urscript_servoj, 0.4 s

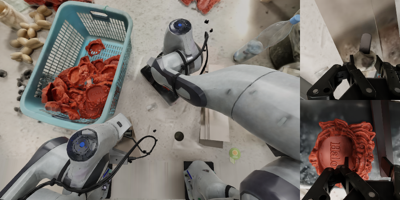R joints 4 26 15 -109 -9 135 67, 598 -111 119, 0 0 -100, 69 72 0, 66. L joints -18 -34 -20 -169 -15 135 -21, 257 129 172, 0 0 -100, 6 100 0, 44. Camera 313 -30 789, 16 2 -99, 0 -100 -2
servoj([0.0681, 0.4584, 0.2640, -1.9100, -0.1635, 2.3527, 1.1664]) # right
rq_move(66) # right
servoj([-0.3081, -0.5918, -0.3527, -2.9415, -0.2704, 2.3616, -0.3715]) # left
rq_move(128) # left

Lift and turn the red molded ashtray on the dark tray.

servoj([0.0718, 0.4719, 0.2575, -1.9294, -0.1701, 2.3883, 1.1723]) # right
servoj([-0.3081, -0.5918, -0.3545, -2.9415, -0.2708, 2.3616, -0.3715]) # left
rq_move(245) # left
